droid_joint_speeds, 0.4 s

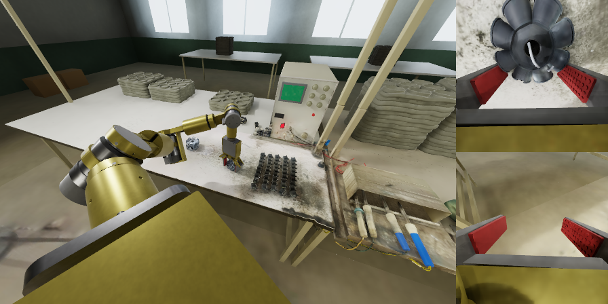R joints -94 98 -92 65 -31 -13 -154, 575 -430 -282, 76 -1 -65, -2 -100 0, 83. L joints -123 -49 126 -105 -53 106 -51, 451 506 12, 0 -1 -100, 22 -98 1, 75. Torso joints 278. Base. Head 50 40. Camera 37 45 651, 49 58 -64, 77 -64 1

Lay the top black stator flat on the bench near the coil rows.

[0.00, 0.00, 0.00, 0.00, 0.00, 0.00, 0.00, 0.00, -0.01, -0.01, 0.02, 0.02, 0.01, 0.01, 0.00, 0.00, 0.000, 0.000, 0.000, 0.000, 0.00, 0.00]
